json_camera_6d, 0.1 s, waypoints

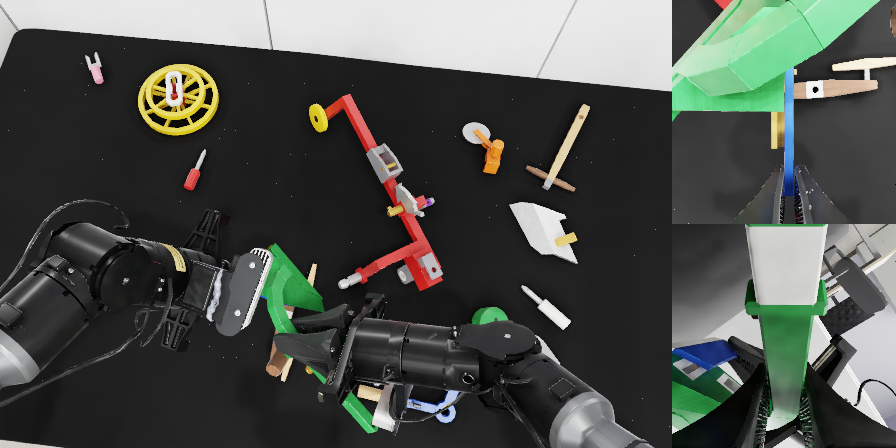R -46 118 645, -92 -4 39, -35 53 -77, 14. L -117 69 700, 33 16 93, -30 95 -6, 4. Camera 800, 0 -36 -93
{"right": {"position": [-0.046, 0.118, 0.645], "rotation": [0.173, 0.850, 0.498, -0.354, 0.525, -0.774], "gripper": 0.014}, "left": {"position": [-0.117, 0.069, 0.700], "rotation": [0.893, 0.259, -0.368, -0.301, 0.952, -0.059], "gripper": 0.004}}

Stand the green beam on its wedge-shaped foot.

{"right": {"position": [-0.048, 0.118, 0.643], "rotation": [0.174, 0.849, 0.499, -0.354, 0.527, -0.773], "gripper": 0.000}, "left": {"position": [-0.101, 0.074, 0.693], "rotation": [0.875, 0.252, -0.413, -0.301, 0.952, -0.056], "gripper": 0.000}}
